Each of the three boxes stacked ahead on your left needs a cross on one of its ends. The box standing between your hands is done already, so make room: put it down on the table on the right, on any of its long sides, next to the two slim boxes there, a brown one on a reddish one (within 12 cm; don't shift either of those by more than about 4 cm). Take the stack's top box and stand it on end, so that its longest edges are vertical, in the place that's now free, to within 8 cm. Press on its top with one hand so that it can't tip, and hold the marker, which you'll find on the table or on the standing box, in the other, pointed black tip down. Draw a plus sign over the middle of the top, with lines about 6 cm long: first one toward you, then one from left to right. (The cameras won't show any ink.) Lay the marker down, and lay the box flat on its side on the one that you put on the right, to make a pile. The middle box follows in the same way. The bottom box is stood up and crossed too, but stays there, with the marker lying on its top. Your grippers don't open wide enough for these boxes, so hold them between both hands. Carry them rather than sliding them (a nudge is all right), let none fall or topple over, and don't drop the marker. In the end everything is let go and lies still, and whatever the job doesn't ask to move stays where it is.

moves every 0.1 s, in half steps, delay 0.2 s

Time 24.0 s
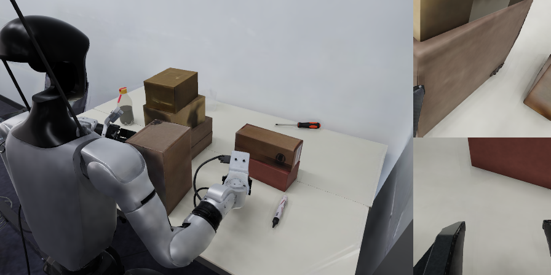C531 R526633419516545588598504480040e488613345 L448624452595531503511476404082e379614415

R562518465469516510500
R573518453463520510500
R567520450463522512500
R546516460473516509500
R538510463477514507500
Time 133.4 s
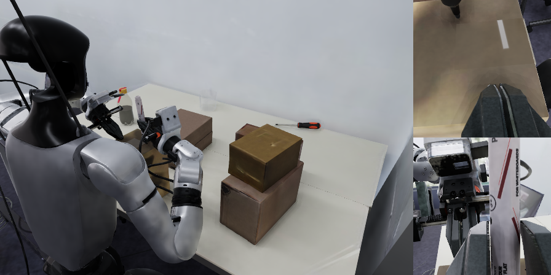C531 R458586420428478566567503574014e487615348 L443603422571544444436506424000e369582427

R502504502 L496512498499500506500
R502504502 L494512501499498506500
L494512501499498506500
L496512500499498506500
L496512500499498506500
L494512501497500506500
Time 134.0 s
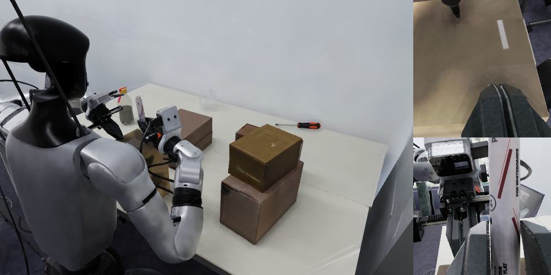C531 R458587420428478565567503575014e487614348 L443603422571543444436507424000e369582427

R500494500 L494512499497500506500
R500486500 L494512499499500506500
R500474500 L496512498499498506500
R498464498 L496512500499498508500
R499464494504498496490 L494512501499498508500
R505472493499500490490 L494512499499500508500
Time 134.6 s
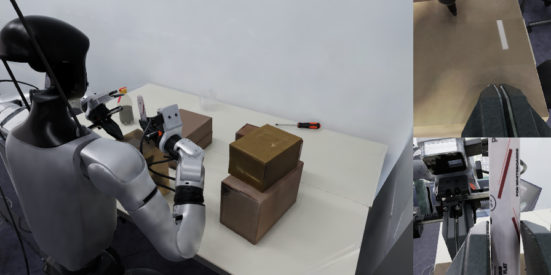C531 R459585421429481567568505573014e489613348 L443603422571543444436507424000e369582427

R523490491492506481490 L494512499497500506500
R537502490485508476490 L496512500497498506500
R549514490481510472490 L496512500499498506500
R556520494480512470490 L496512498499500506500
R558528497481514472490 L496512498497500506500
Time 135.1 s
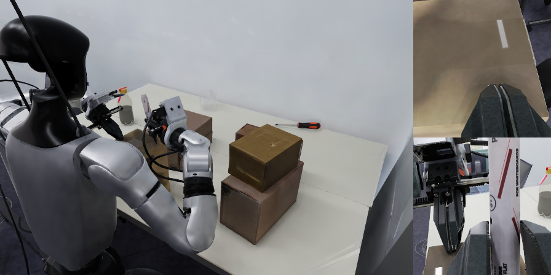C531 R465587419430501572572503569014e495606347 L443603422570544444436506424000e369582427

R559532501479514472490 L494512501497498506500
R559540503476516471490 L496512498499498506500
R559544505476516471490 L496512498499500506500
R551552504477516473490 L494512499499500506500
R547556505475516473490 L494512501499500506500
